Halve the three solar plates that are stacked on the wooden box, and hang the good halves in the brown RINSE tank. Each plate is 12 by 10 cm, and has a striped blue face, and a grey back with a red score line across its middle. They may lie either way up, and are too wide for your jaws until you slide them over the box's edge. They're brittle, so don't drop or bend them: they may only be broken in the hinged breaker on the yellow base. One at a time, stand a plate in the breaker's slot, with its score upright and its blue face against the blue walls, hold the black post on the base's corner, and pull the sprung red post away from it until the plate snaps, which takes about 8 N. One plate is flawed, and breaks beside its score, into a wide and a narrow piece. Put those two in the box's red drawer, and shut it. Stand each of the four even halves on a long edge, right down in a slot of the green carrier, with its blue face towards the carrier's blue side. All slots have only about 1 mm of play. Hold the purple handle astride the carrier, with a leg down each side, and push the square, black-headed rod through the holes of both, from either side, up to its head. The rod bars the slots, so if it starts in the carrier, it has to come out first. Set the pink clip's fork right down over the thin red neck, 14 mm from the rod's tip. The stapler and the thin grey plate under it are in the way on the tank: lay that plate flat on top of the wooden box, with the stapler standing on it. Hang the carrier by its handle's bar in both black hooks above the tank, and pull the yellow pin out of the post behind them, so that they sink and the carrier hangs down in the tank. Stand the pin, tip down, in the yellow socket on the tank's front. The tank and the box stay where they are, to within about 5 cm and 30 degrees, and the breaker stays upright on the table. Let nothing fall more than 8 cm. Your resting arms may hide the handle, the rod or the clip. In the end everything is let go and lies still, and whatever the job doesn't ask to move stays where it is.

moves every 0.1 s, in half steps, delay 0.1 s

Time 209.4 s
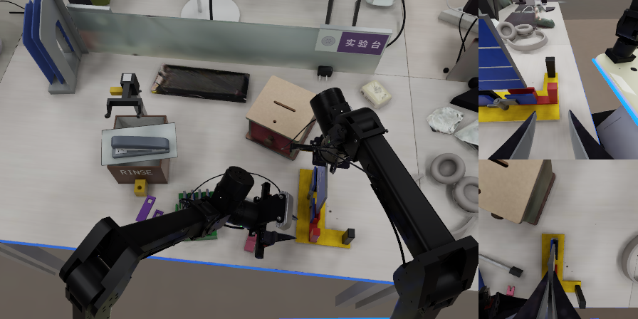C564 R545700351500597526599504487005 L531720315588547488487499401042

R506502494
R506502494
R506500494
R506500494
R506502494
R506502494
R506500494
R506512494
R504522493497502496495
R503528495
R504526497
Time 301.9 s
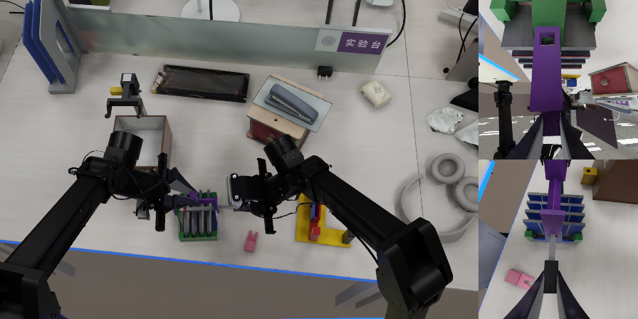C564 R498719327438578493492503600017 L477704328579561502495502600020

R486502504
R486500504
R491500504
R495500504
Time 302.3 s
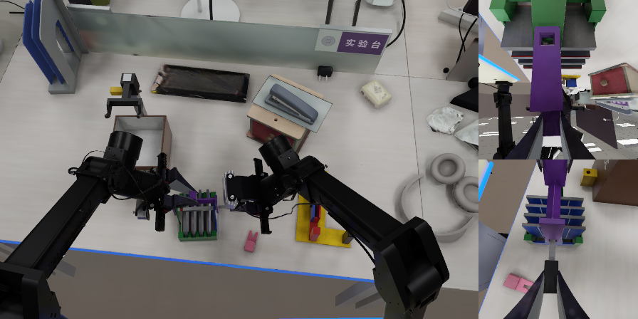C564 R496720327438578493492503600017 L477704328579561503495502600020

R496500503
R496500503
R496500503
R496500503
R496500503
R498500504
R498500504
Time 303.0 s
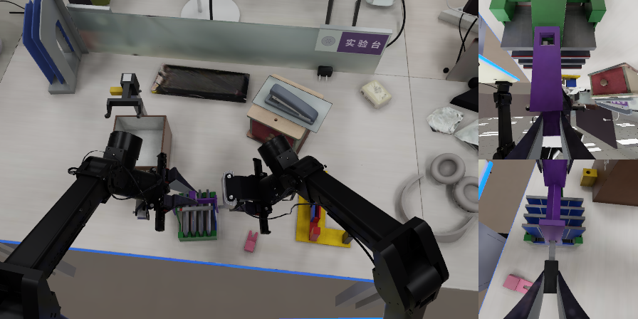C564 R495720327438578493493503600017 L476704328579561503495502600020

hold
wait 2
R501500503500500500516
R501500503500500500516
R502500501500500500513
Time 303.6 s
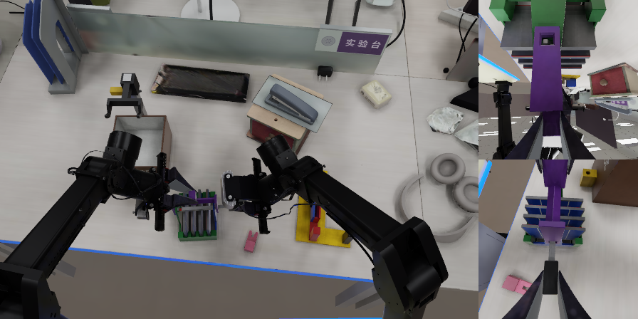C564 R495720327439579493493503600019 L476704328579561503495502600020

R504498502
R504498502
R504498502
R504498502
R531498506
R553498506
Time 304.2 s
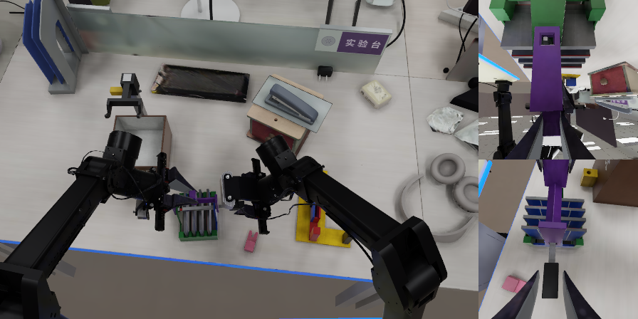C564 R495720327439579493492503600032 L477704328580561503495502600020

R553498504
R526496498500498500468
R506496494499498502468
R499496493499498502482
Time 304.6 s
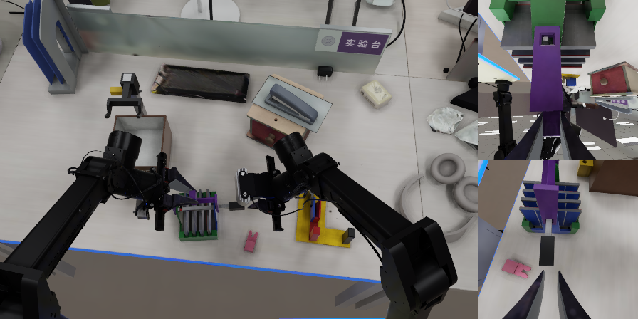C564 R503720329439579494494503600009 L477704328580561503495502600020

R499498493
R500498496
R500496496
R489496496
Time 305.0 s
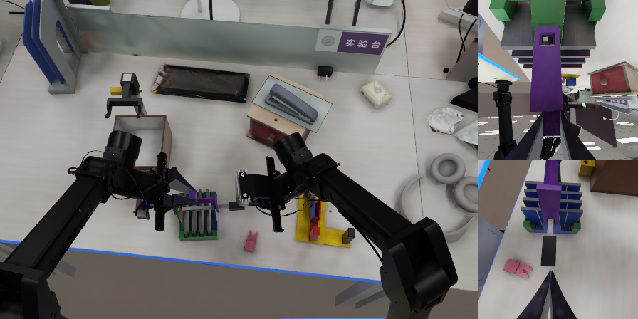C564 R503720329439579494493503600000 L477704328580561503495502600020

R475496496
R468496496
R471498498
R478500499
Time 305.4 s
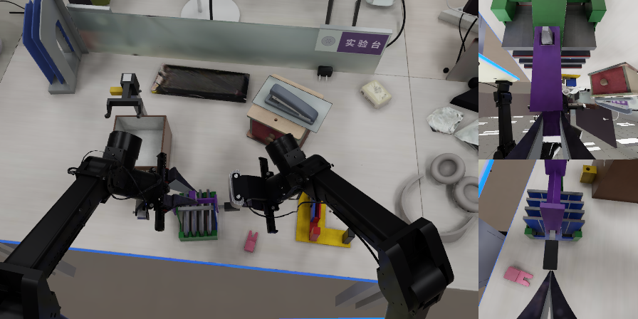C564 R498719328438578493492503600000 L476704328579561503495502600020

R483502502
R485502503
R486502504
R487500502
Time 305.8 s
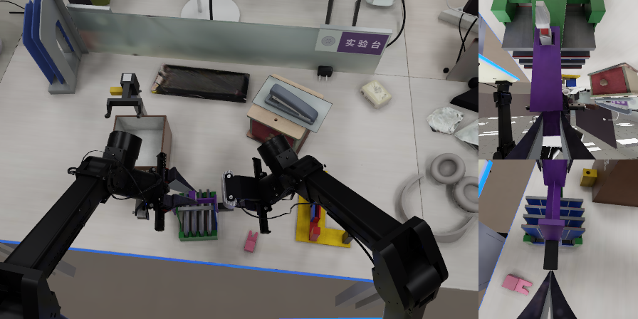C564 R495720328439579493492503600000 L476704328579561503494502600020

R487498500
R488496498
R489496499
R490496497
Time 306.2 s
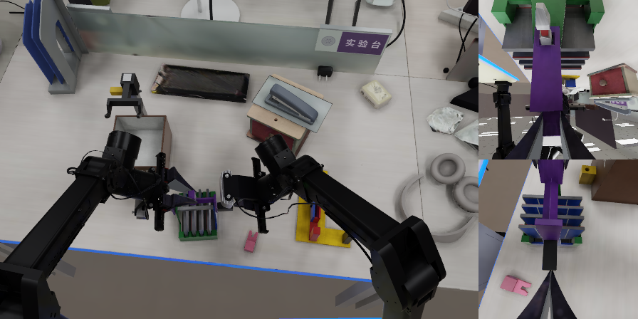C564 R495720328440580494494503600000 L476704328579561503494502600020

R490494497
R490494497
R490494497
R490496497
R490494497
R490494497
R490496497
R490496497
R490496497
R490494497
R490494497
R492496498
R492496498
R518482496 L501500498
R546470495 L501502498
R544474494 L498504499
R556478494 L495504502
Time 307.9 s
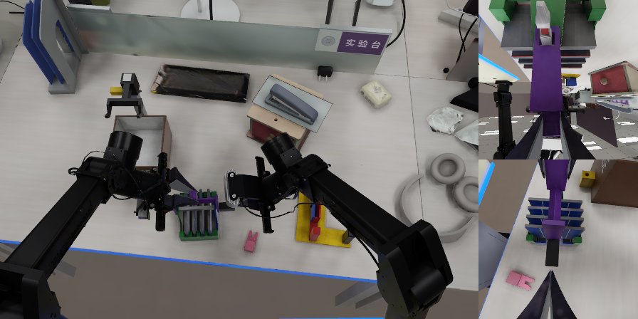C564 R498717328438578494493502600000 L477704328580560503495502600020

R568478489 L493504501
R569468485 L493504501
R575470484 L493504501499498502519
R577474476 L493504501499498502519
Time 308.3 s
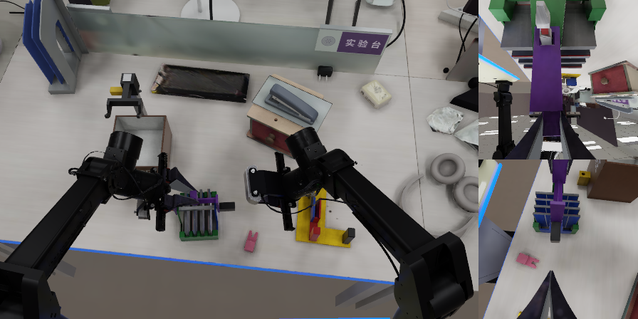C564 R508711327437578494493502600000 L477704328580560503495502600021

R571476475 L493506501500498504516
R567478468 L487514502498496508500
R569482460 L486514501497496510500
R568484459 L486514501497494510500
